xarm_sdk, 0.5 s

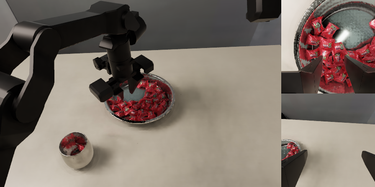R 351 -286 309, 78 0 -63, -1 -100 -1, 86. L 406 26 68, 6 -4 -100, 57 -82 7, 34. Camera 0 16 464, 71 -6 -70, -11 -99 -3
right.set_servo_cartesian([350.6, -285.8, 309.4, -179.2, -50.8, -1.1])
right.set_gripper_position(850)
left.set_servo_cartesian([406.1, 26.0, 67.7, 176.2, -1.7, 34.9])
left.set_gripper_position(333)

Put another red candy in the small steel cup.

right.set_servo_cartesian([350.6, -285.9, 309.5, -179.2, -50.9, -1.1])
left.set_servo_cartesian([419.0, 9.0, 52.9, 175.5, -2.1, 35.5])
left.set_gripper_position(334)
